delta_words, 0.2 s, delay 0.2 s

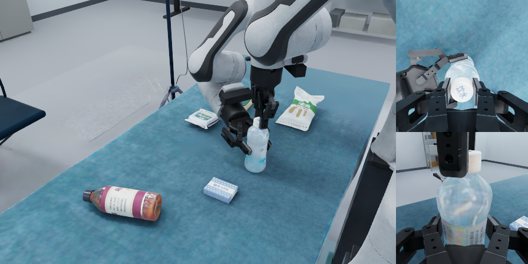R 159 547 744, 41 24 -88, -91 0 -42, 53. L 162 459 749, 1 100 0, 20 0 -98, 29. Camera 621, 0 55 83, 100 0 0

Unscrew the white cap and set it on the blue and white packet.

R down 4 tipaway 0 close 40 L left 3 up 2 near 2 ccw 36 close 29
